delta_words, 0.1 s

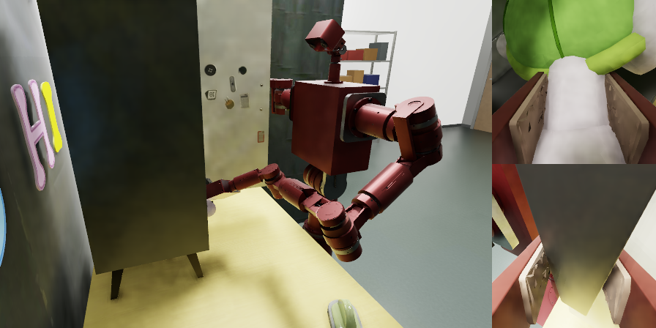R 52 144 1230, 65 45 -61, -68 0 -73, 27. L -173 458 894, -89 44 15, 34 40 85, 31. Camera 677, 0 34 94, 100 0 0

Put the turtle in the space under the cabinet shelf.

R right 0 tipaway 0 close 27 L left 34 down 6 away 3 tipnear 1 cw 1 tipright 1 close 31
